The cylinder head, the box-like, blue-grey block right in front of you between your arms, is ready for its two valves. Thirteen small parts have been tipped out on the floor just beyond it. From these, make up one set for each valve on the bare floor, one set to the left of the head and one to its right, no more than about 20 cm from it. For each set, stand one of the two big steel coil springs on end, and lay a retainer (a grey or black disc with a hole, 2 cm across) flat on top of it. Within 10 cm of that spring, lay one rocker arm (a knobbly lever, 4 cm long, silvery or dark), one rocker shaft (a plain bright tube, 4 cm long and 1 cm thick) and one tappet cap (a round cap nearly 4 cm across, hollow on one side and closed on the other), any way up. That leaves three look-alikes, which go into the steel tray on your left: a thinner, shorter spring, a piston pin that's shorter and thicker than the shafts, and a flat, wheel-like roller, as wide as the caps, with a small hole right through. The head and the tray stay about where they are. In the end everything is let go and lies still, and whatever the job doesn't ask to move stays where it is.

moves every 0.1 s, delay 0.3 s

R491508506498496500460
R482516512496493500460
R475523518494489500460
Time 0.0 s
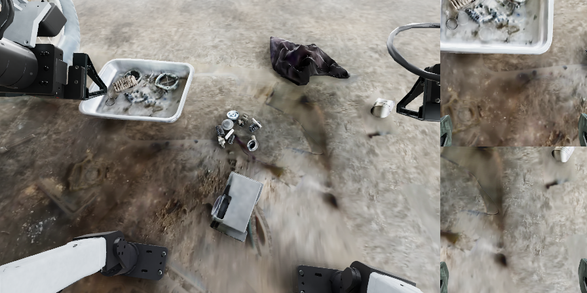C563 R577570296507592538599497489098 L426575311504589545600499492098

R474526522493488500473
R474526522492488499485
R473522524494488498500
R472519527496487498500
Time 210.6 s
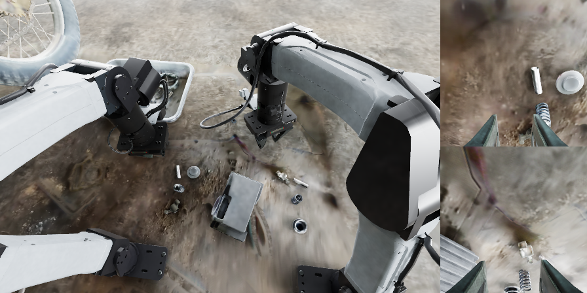C563 R521621311511597480591498541041 L448624298499600499600501502028

R481512526506499502500
R481513525505499502500
R479513532507499502500
R475514539510499503500
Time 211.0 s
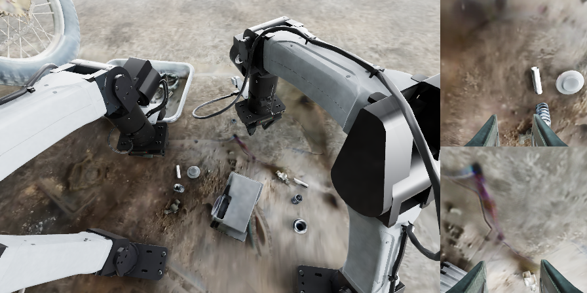C563 R515621321506599491591498541041 L448624298499600499600501502028

R482514526506499502500
R482515526506499502500
R480515530507499502500
R480516531507499502500
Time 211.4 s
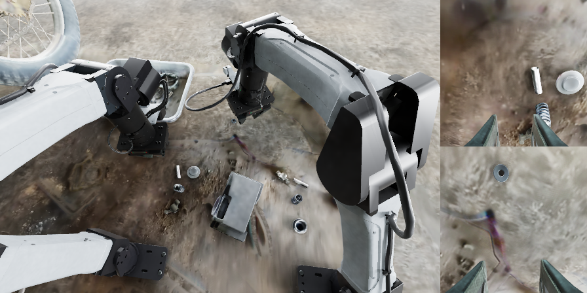C563 R509622331501600501591498541041 L448624298499600499600501502028

R483521524505499501500
R485524521505500501500
R489522515503500500500
R494525506
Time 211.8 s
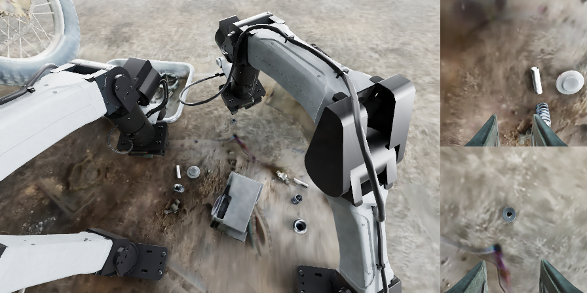C563 R504622340497599510591499541041 L448624298499600499600501502028

R498527501498500497500
R500530498496500496500
R501533495495500495500
R501534495495499495500
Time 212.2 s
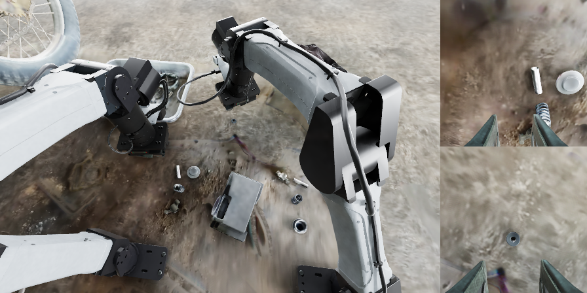C563 R501624344494598516591499541041 L448624298499600499600501502028

R501532495495499495500
R501531496495499495500
R501531497496499496500
R501531497496499496500
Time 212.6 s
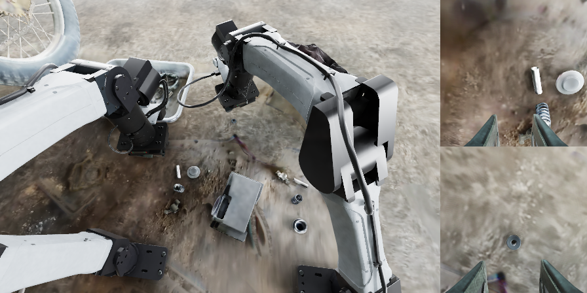C563 R500626344494599516591499541041 L448624298499600499600501502028

R502530496496499496500
R501528496496499496500
R501526496496499496500
R501525497497499496500
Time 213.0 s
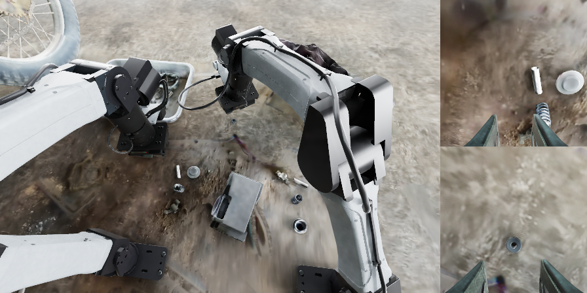C563 R500629344494599515591499541041 L448624298499600499600501502028

R501525497497499496500
R502524496496499496500
R502520496497500496500
R501512498498500497500
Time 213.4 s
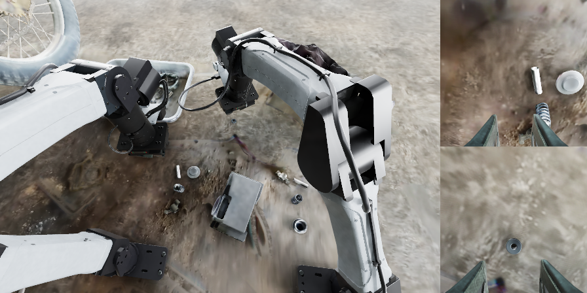C563 R500630344494599515591499541041 L448624298499600499600501502028

R501504500
hold
R500497502
R500497502
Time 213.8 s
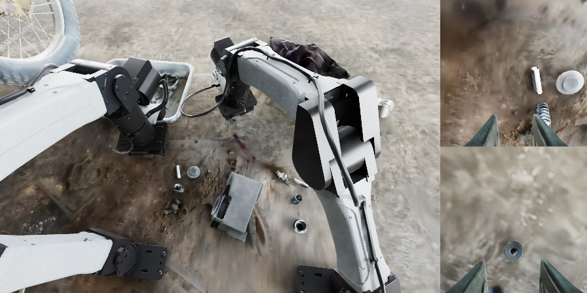C563 R501636343498599511591497542041 L448624298499600499600501502028

R499497501
R499497502
R499497502
R499497502
R500498501
hold
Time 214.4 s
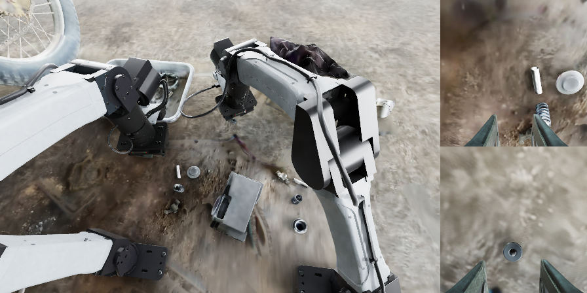C563 R501636343498599511591497542041 L448624298499600499600501502028

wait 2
R500505500
R500510500
R500513499
R501515497
R503517494
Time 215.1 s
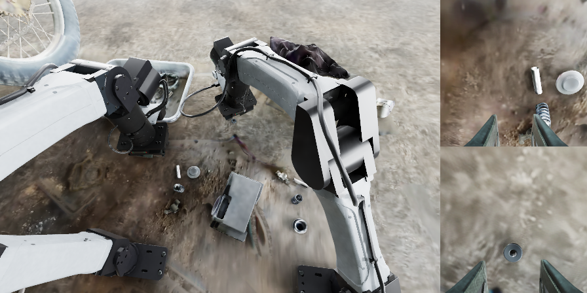C563 R501635343498599512591497542041 L448624298499600499600501502028

R503518494
R502519495
R502517494
R502516494
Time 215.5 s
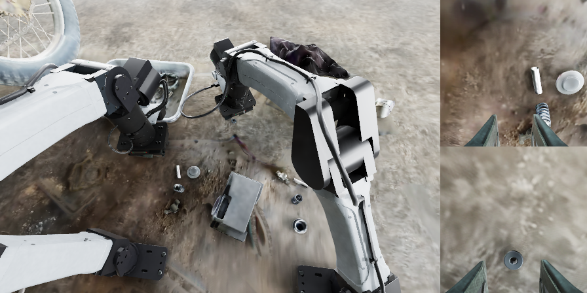C563 R500637344497599514591497542041 L448624298499600499600501502028

R502516494
R502514495
R502513494
R502511495
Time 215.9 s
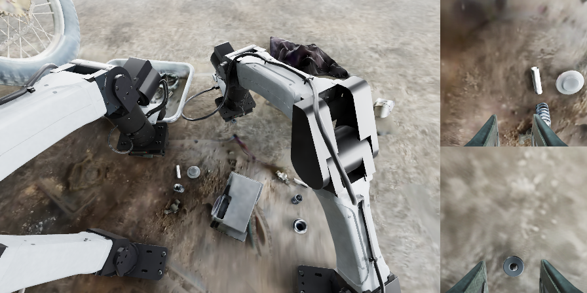C563 R500639344497599514591497542041 L448624298499600499600501502028

R502511495
R502510495
R502510495
R502508495
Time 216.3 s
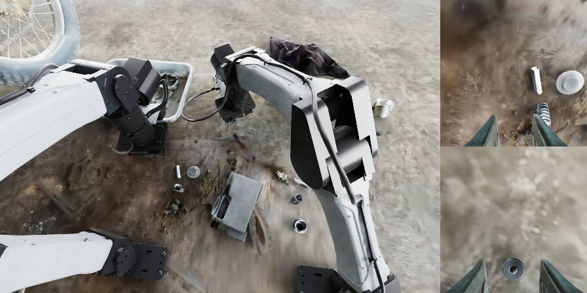C563 R500640344497599513591497542041 L448624298499600499600501502028

R501505497
R500502499
hold
hold
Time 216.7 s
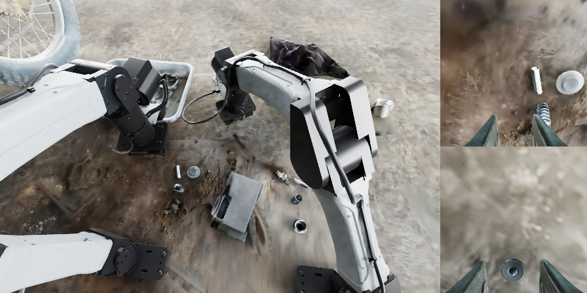C563 R501642343498599512591497542041 L448624298499600499600501502028

R500500499500500500469
R500500500500500500469
R500500500500500500486
R500499500500500500495
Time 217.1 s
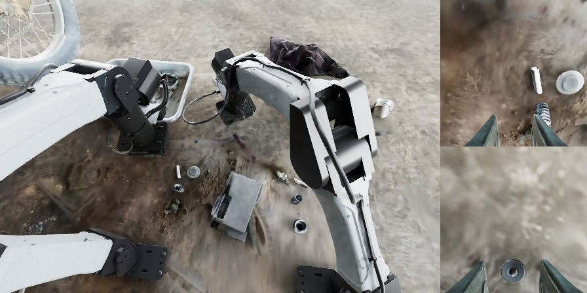C563 R501642343498599512591497541032 L448624298499600499600501502028

R499499500500500500494
R499499500500500500494
R498474504503500502504
R497450507507499504500
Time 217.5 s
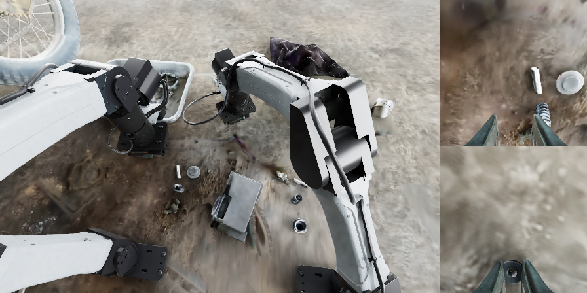C563 R501643343498599511591497541016 L448624298499600499600501502028

R495430509509499505500
R494414512511499506500
R493422513512499506500
R494449511510499505500
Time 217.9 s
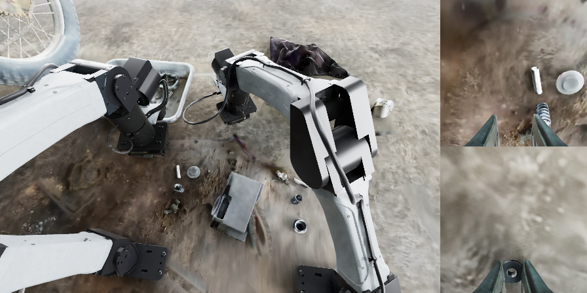C563 R502641341500600509591497541016 L448624298499600499600501502028

R498478504504499503500
R500493500501500501500
R500497499500499500500
R501501498499499500500
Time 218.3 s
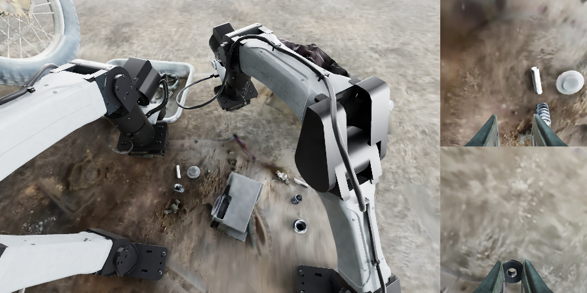C563 R500627344497599515591497541016 L448624298499600499600501502028

R501504498
R501505498498499499500
R501506497
R501506498498500499500
R501507497
R501507498
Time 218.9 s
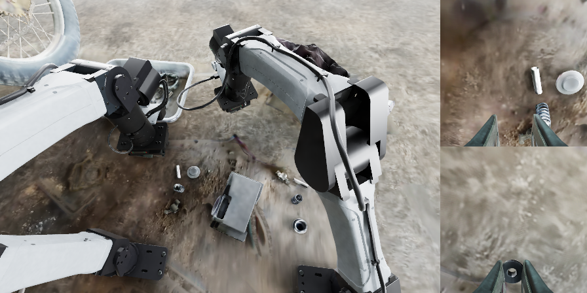C563 R500628343497599514591497541016 L448624298499600499600501502028

R501505498
R500503499
R500502499
hold
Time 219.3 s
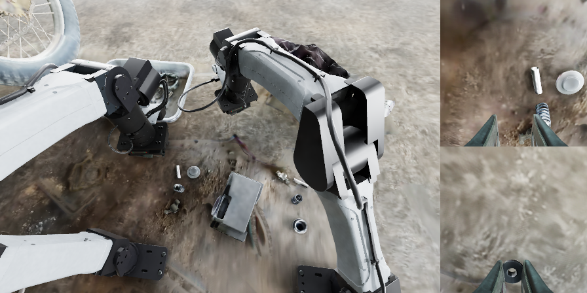C563 R501630343498599512591497541016 L448624298499600499600501502028

hold
hold
hold
R507488490502499501500
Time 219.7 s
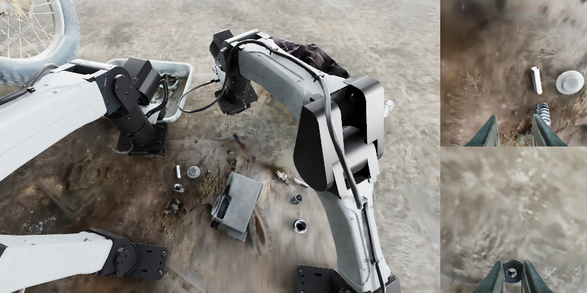C563 R501631343498599512591497541016 L448624298499600499600501502028

R514477480504499502500
R521470470504500502500
R521459472507500504500
R523462472507500504500
R517473480505499503500
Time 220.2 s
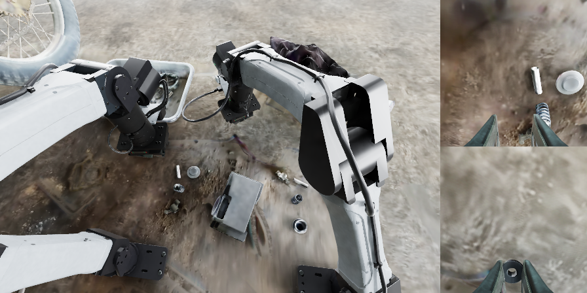C563 R504635337500600508591497541016 L448624298499600499600501502028

R519480478503499502500
R521482476503499502500
R525480469503500502500
R517477481505500503500
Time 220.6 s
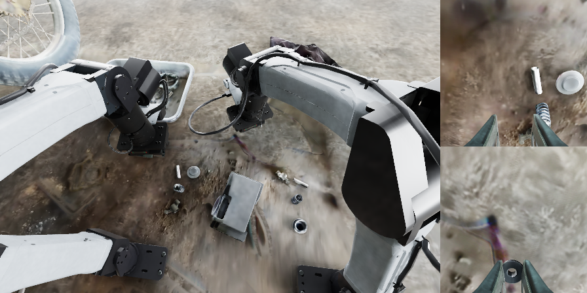C563 R509629326498599512591497542016 L448624298499600499600501502028

R517478481505499503500
R520482476504499503500
R525484468503499502500
R517482480504499503500
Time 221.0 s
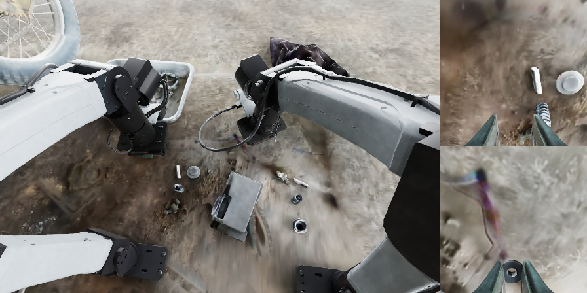C563 R516627316499599511591497541016 L448624298499600499600501502028

R516483480504499503500
R519486475502499502500
R523487467
R518486475
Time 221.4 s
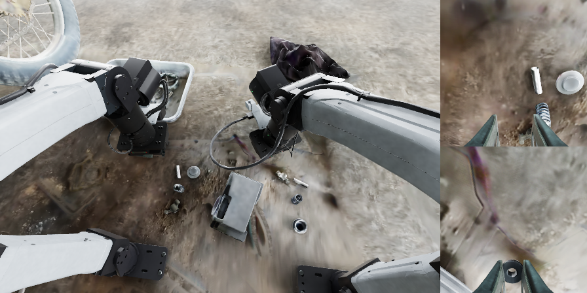C563 R522626307499599511591496542016 L448624298499600499600501502028

R518486473
R520488469501499502500
R523489464
R517489474
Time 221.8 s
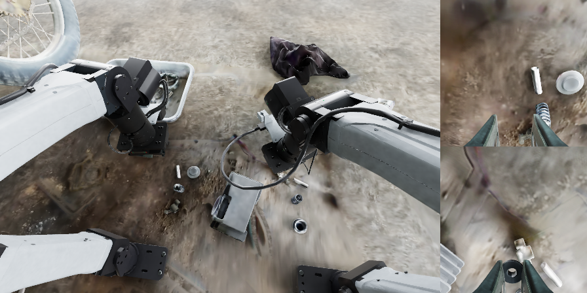C563 R528624298499599512591496542016 L448624298499600499600501502028

R515491477
R514494478
R514495477
R509494485
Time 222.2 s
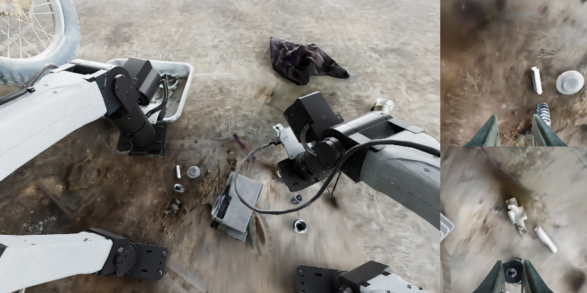C563 R535623287499599512591496541016 L448624298499600499600501502028

R507496489
R507500490502499502500
R505499491
R503500495503499502500
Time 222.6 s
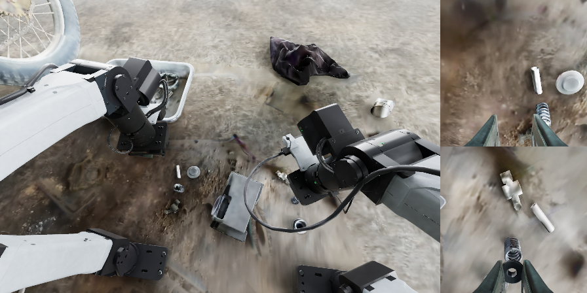C563 R539623281499599512591496541016 L448624298499600499600501502028

R502501499503499502500
R501500499502499502500
R501500500501500502500
R501501501500500502500
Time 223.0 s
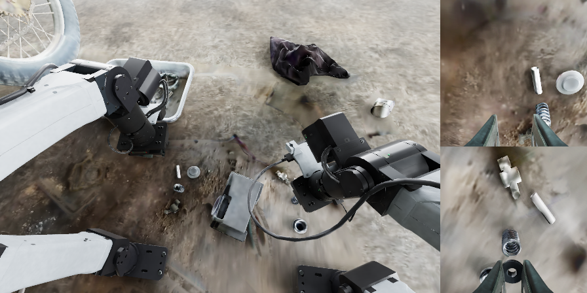C563 R541625279499599512591496542016 L448624298499600499600501502028

R501504500499500501500
R500506499498499501500
R500504498
hold
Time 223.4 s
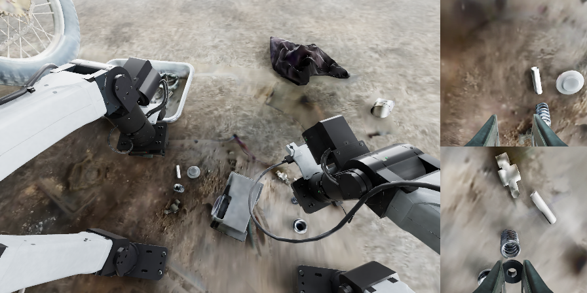C563 R541626278499599512591496541016 L448624298499600499600501502028

R500498500
R499497501
R499497501
R499497501
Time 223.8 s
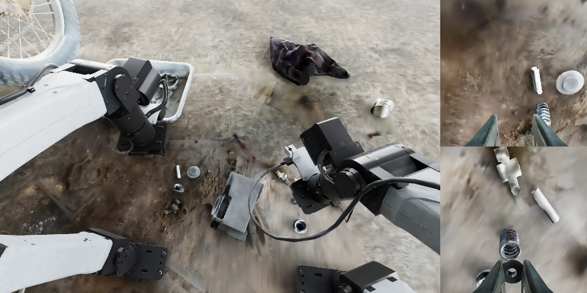C563 R541628278500600509591496542016 L448624298499600499600501502028

R500497501
R500497501
R500497501
R500498501
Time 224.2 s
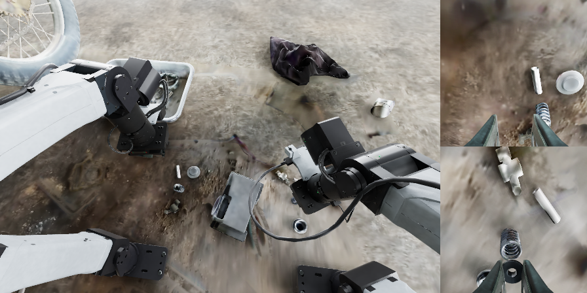C563 R541628278499600509591497542016 L448624298499600499600501502028

hold
hold
hold
R500504500
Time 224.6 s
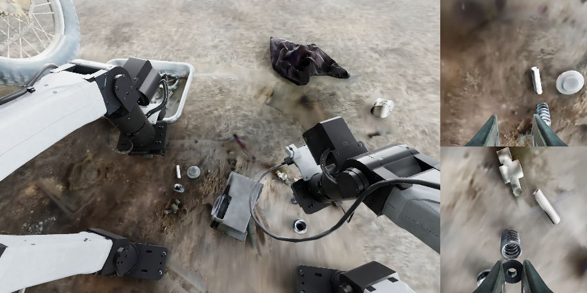C563 R541628278498600510590497543016 L448624298499600499600501502028

R499508500
R500511498
R500512496
R500512496
R500512497
R500512496
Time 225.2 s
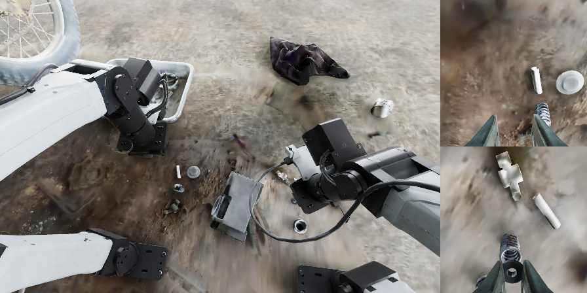C563 R541629279498599511591497542016 L448624298499600499600501502028

R500511496497500499500
R500511496497500498500
R500509497497500499500
R501507496497501499500
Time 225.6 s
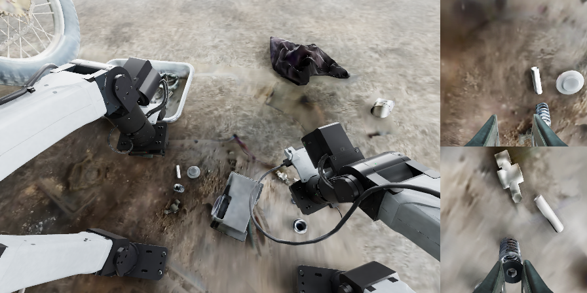C563 R541631279497599512591497542016 L448624298499600499600501502028

R501506496
R500506496
R500506496
R500504497
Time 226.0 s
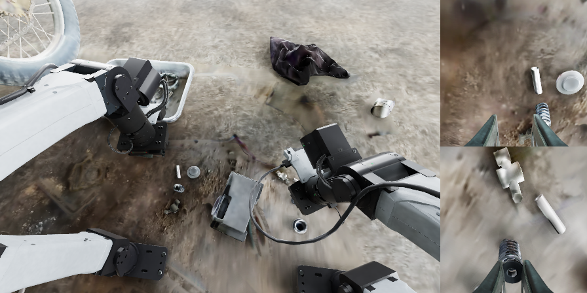C563 R541632279498599512591497542016 L448624298499600499600501502028

R500502499
hold
hold
hold
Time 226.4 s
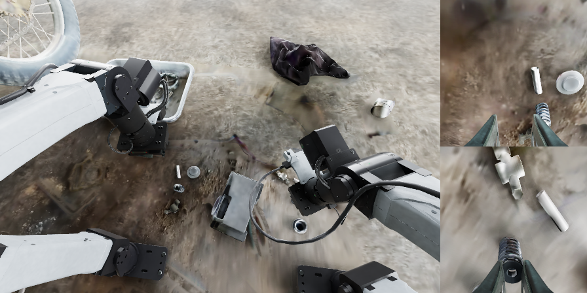C563 R541633278498600510591498542016 L448624298499600499600501502028

hold
R500500500501499499531
R500500500500499499531
R500500500500500500517
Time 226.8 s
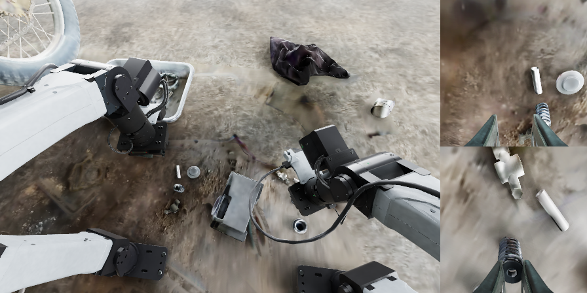C563 R541634278498600509591498541016 L448624298499600499600501502028

hold
hold
hold
hold
